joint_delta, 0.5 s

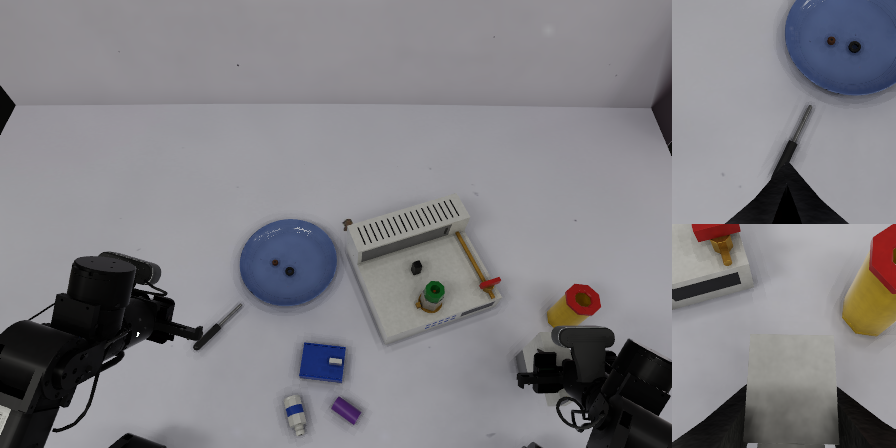R joints -32 36 41 -60 -21 -27, 180 -343 116, 64 3 -77, 5 -100 0, 40. L joints -16 54 71 -72 -1 -1, 209 248 221, 56 -14 -82, -25 -97 0, 2. Camera -45 -5 877, 52 2 -85, 2 -100 -1

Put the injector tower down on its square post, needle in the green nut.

R504503519491498504488 L500500500500500500499
